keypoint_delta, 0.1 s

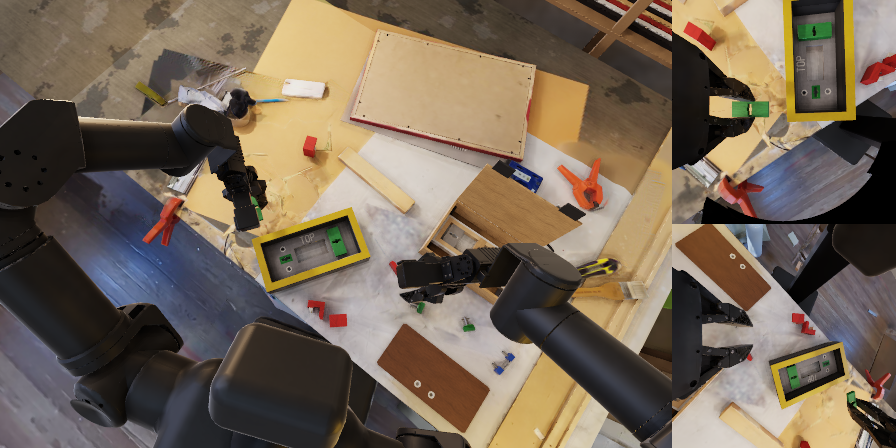R 164 816 109, -36 93 -3, -9 -1 100, 35. L -204 874 313, -1 100 -4, -96 -2 -28, 32. Camera 957, 1 96 29, 100 -1 0

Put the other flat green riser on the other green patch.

R500500500500500496500500504 L529491479538502509478499491
